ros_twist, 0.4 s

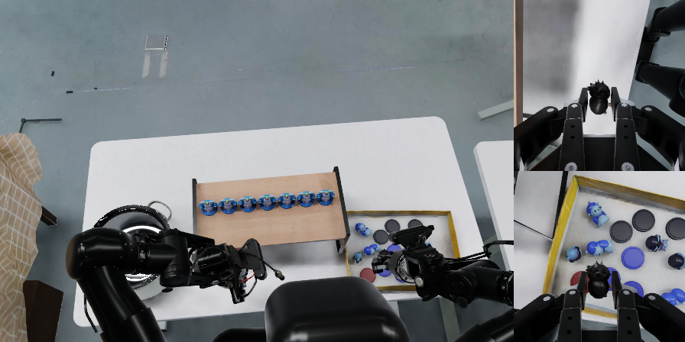R 320 -265 123, 39 9 -92, 24 -97 0, 30. L 257 120 128, 7 -16 -98, -97 -24 -3, 30. Camera 10 48 1278, 44 3 -90, 1 -100 -2

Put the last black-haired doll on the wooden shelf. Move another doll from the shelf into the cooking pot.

right_twist: {linear: {x: -0.017, y: 0.107, z: -0.030}, angular: {x: 0.01, y: 0.01, z: 0.40}}
right_gripper: {position: 0.012}
left_twist: {linear: {x: 0.009, y: 0.131, z: 0.060}, angular: {x: 0.08, y: 0.10, z: 0.42}}
left_gripper: {position: 0.012}
